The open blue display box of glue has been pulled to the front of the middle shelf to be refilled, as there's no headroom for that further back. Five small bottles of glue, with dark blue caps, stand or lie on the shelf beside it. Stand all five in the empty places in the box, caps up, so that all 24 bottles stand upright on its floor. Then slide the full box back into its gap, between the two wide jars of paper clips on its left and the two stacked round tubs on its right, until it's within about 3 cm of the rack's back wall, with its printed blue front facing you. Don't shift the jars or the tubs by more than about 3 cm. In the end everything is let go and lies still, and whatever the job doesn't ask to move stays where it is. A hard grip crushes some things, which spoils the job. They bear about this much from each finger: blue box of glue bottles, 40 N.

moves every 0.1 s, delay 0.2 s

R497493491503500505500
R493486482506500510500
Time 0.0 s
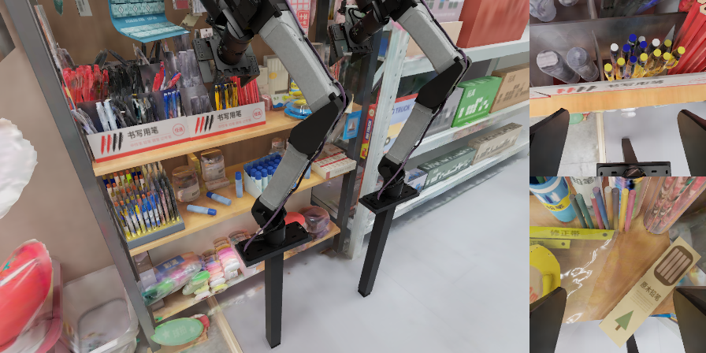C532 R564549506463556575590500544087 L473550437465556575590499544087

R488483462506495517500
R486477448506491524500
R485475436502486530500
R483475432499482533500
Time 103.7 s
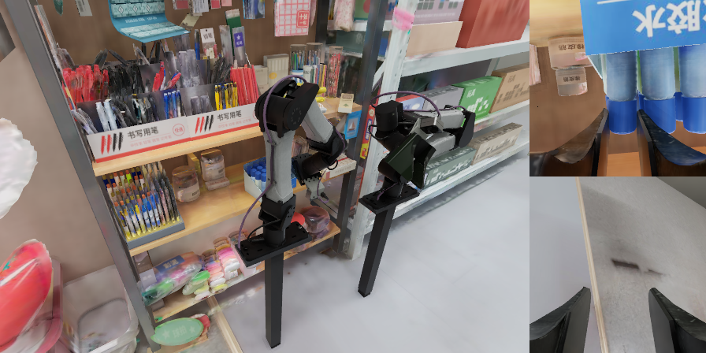C532 R595600397522508403422441478048 L522632474455568558416491446021

R502501500 L498502499
R502501501 L498502499
R501501501 L498502498499500501514
R502501501 L498502498499500501507
R502501500 L498502498
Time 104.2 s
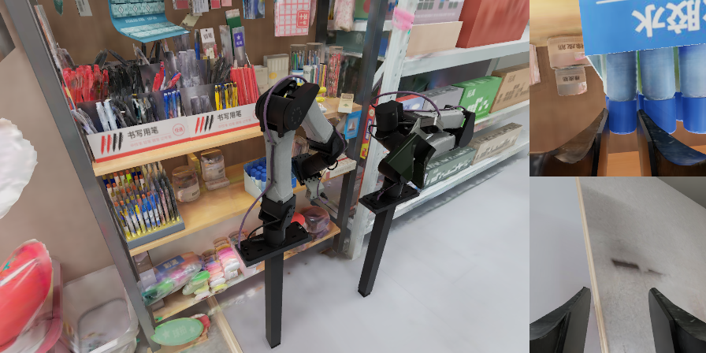C532 R595600397522508403422441478048 L521632474455568558416491446022

R502501500 L498502498
R502501501 L498502498
R502501501 L499502498
R502501500 L499502498
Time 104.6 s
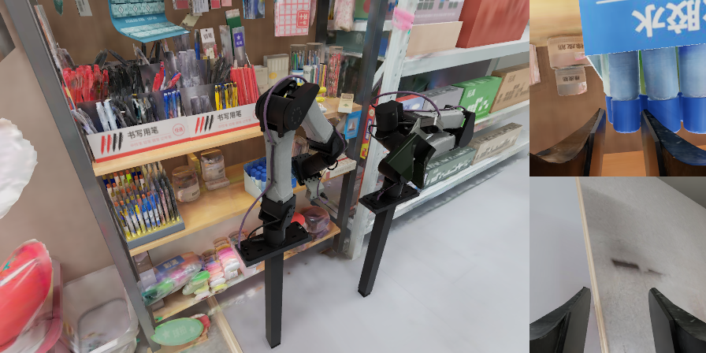C532 R595600397522508403422441478048 L521632474455568558416491446028

R502501500 L499490495
R502501501 L500478491500499501500
L500472488500497500500
R502501501 L502467488502495497500
R502501500 L503468485506487488500
R502501500 L503472480509481480500
R502501500 L501477483521470471500
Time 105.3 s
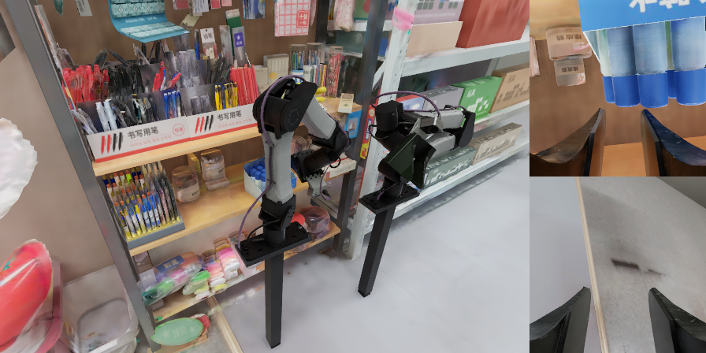C532 R595600397522508403422442478048 L522628472454568557417490446028

R502501501 L499482487532460464500
R501501501 L498487493538456459500
R502501501 L499487497543456458500
R502501500 L495493495543457460500
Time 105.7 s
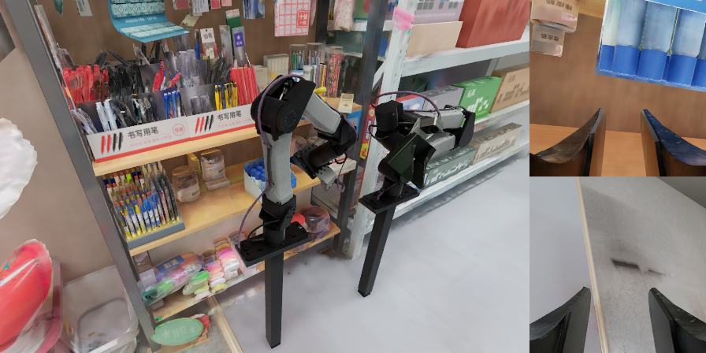C532 R595600397522508403422442478048 L524622468456567560436523427028

R502501500 L494498493544459462500
R502501500 L493501491545460462500
R502501501 L492504490546461462500
R501501501 L490508486546462463500
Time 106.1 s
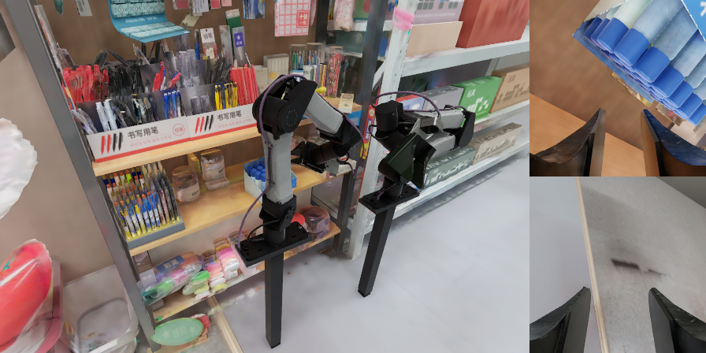C532 R595600397522508403422442478048 L522621466452558566483567428028

R502501501 L489511484545464465500
R502501500 L490515484546466464500
R502501500 L490518484546468463500
R502501500 L491521485546470462500
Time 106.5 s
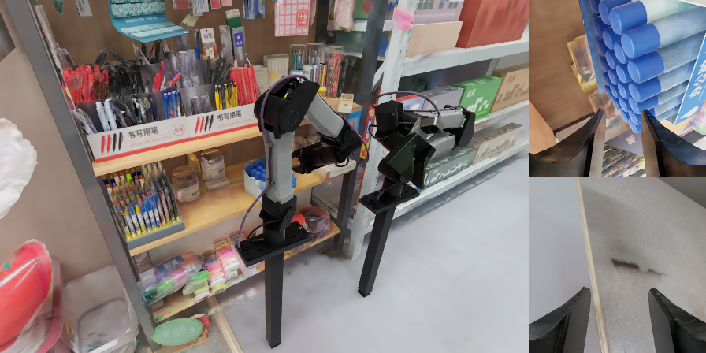C532 R595600397522508403422442478048 L519623463446546570531589465028

R502501501 L493524486545472461500
R501501501 L496529489545473458500
R502501501 L499532492544474455500
R502501500 L498537493539474455500
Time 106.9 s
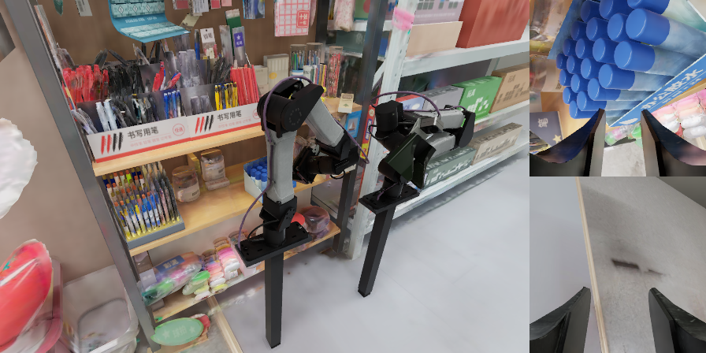C532 R595600397522508403422442478048 L517631458440537571565575515028

R502501500 L499541495535474454500
R502501500 L500536499525480463500
R502501501 L502531502516485471500
R501501501 L503516505507492482500
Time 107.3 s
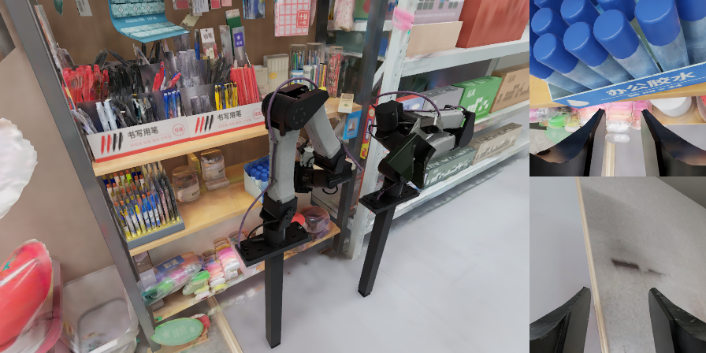C532 R595600397522508403422442478048 L514642455437536569578536552028

R502501501 L503505505502497490500
R502501500 L504499504500500496500
R502501500 L504496503
R502501500 L503496501
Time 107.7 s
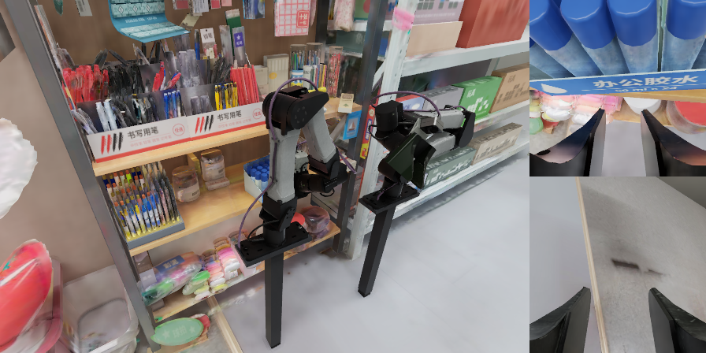C532 R595600397522508403422442478048 L514647456438539568577518561028

R502501501 L503496501
L503496501
R502501501 L503496501
R502501500 L503496501
R502501500 L503497501
R502501500 L502498501
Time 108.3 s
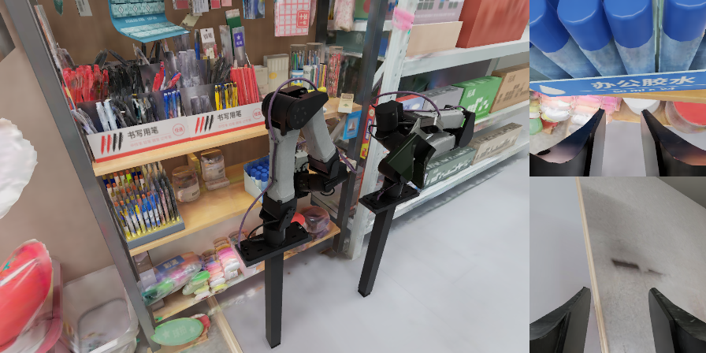C532 R595600397522508403422442478048 L515647456438540568578518560028

R502501501
R501501501
R502501501
R502501500
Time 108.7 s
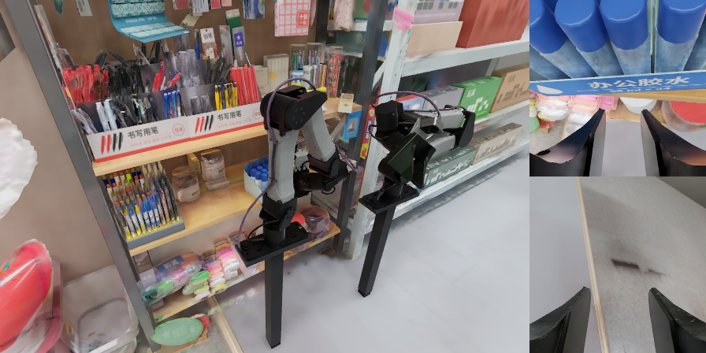C532 R595600397522508403422442478048 L515646456439540568578517560028

R502501500
R502501500
R502501501
hold
R502501501
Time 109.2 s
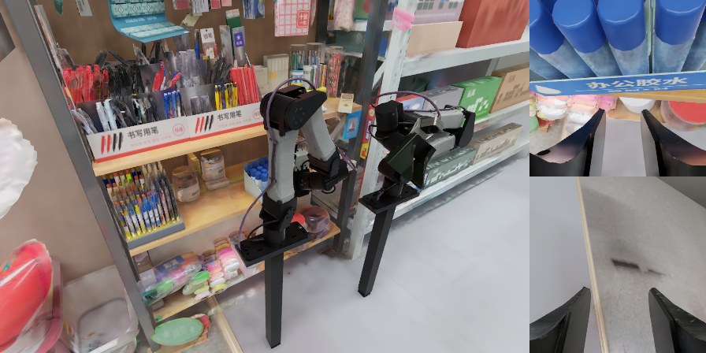C532 R595600397522508403422442478048 L515646456439541568578517560028

R502501500
R502501500
R502501501
R502501501 L499502506500501499540
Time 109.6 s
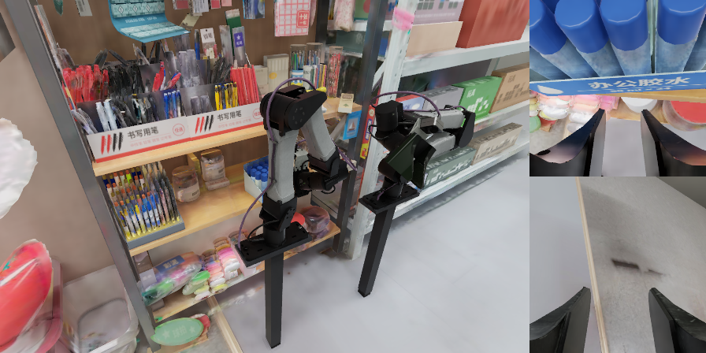C532 R595600397522508403422442478048 L515646456439541568578517560028

R502501501 L497504511499502498540
R502501500 L495503520501504497537
R502501500 L495502525503507498514
R502501500 L494495531507511498508
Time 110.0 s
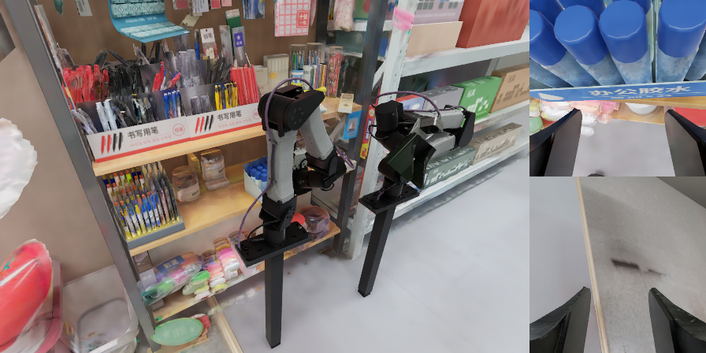C532 R595600397522508403422442478048 L514646458438542567578518561069

R502501501 L496487536512514498500
R501501501 L496480541517515497500
R502501501 L498474544520516497500
R502501500 L498473547522516498500
